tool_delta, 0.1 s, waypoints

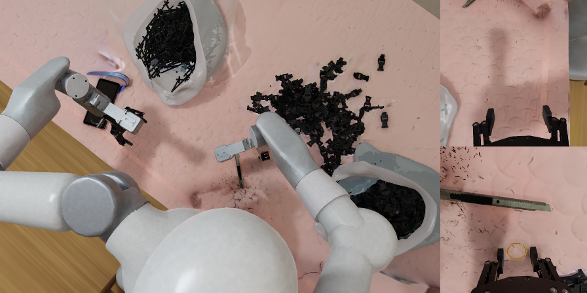R 123 1181 210, 0 100 0, -33 0 94, 39. L -245 1063 245, 43 86 -25, -50 -1 -87, 70. Camera 1194, 0 98 18, 100 0 0

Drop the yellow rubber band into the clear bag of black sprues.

R500500496500500500501 L504497504500500500470
